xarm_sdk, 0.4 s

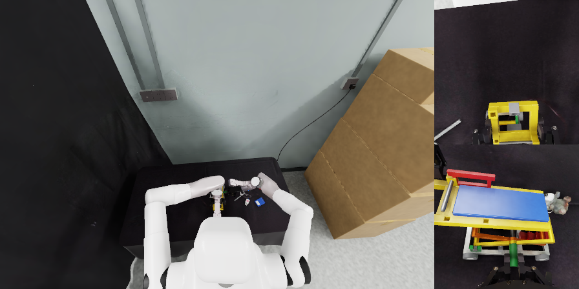R 509 -70 49, 13 77 -62, 99 -4 17, 11. L 401 4 92, 0 0 -100, 4 100 0, 64. Camera -58 14 1181, 67 -3 -74, -7 -100 -3
right.set_servo_cartesian([508.7, -69.8, 48.8, 164.9, -50.2, 99.4])
right.set_gripper_position(136)
left.set_servo_cartesian([400.8, 3.6, 91.5, -179.9, 0.1, 177.5])
left.set_gripper_position(767)

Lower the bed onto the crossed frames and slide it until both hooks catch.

right.set_servo_cartesian([508.7, -69.8, 48.7, 164.9, -50.2, 99.5])
right.set_gripper_position(0)
left.set_servo_cartesian([402.5, -8.3, 88.9, -177.3, 0.0, 178.1])
left.set_gripper_position(604)
